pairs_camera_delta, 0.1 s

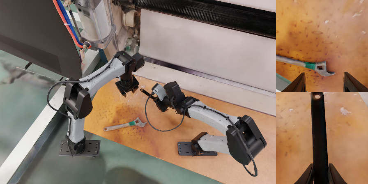R 101 43 914, -50 -4 87, 65 -69 33, 18. L -51 7 875, 3 58 82, 87 -41 26, 46. Camera 926, 0 -46 -89

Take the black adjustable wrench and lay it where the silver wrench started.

R: position x=+26 y=+30 z=+0 rotation rx=-1.5 ry=-9.3 rz=-21.1 grip=-18 | L: position x=+1 y=-2 z=-2 rotation rx=+1.4 ry=-0.1 rz=-0.9 grip=+1
